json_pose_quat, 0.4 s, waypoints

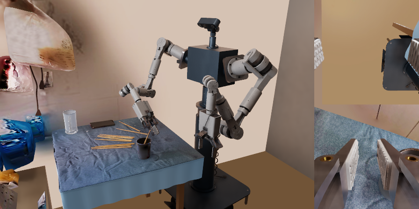R 421 58 133, -5 74 -67, 98 16 10, 21. L 377 425 166, 0 -1 -100, 0 -100 1, 81. Camera 1167 1184 794, -53 -78 -34, -83 56 0
{"right": {"position": [0.421, 0.058, 0.133], "rotation": [0.278, -0.576, -0.708, -0.300], "gripper": 0.021}, "left": {"position": [0.377, 0.425, 0.166], "rotation": [0.005, 1.000, -0.001, 0.002], "gripper": 0.081}}

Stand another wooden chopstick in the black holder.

{"right": {"position": [0.353, -0.091, 0.066], "rotation": [0.050, -0.495, -0.865, -0.062], "gripper": 0.022}}
